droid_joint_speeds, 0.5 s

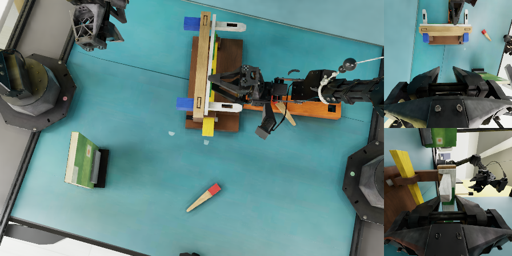R joints -27 23 41 140 69 107, 107 13 137, -17 99 -1, 0 1 100, 40. L joints 34 -32 27 -11 70 25, 119 214 283, 8 -44 -89, -98 -17 0, 37. Camera -206 -21 979, 23 6 -97, 26 -97 0

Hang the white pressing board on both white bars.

[0.00, -0.01, 0.00, 0.00, -0.01, 0.01, 1.00, 0.00, 0.00, 0.00, 0.00, 0.00, 0.00, 0.41]
